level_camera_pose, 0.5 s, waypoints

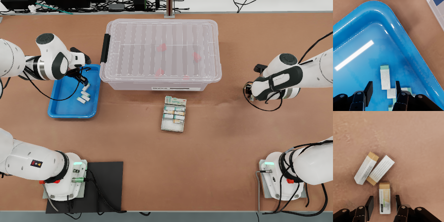R 475 1022 461, 0 100 -1, 96 -1 -27, 42. L -474 974 530, 2 100 -1, 82 -2 -57, 42. Camera 1040, -1 94 35, 100 1 0
R619755365500600499596499473042 L381744382502600499582498443042

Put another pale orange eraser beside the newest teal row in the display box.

R619755366500600499596500473042
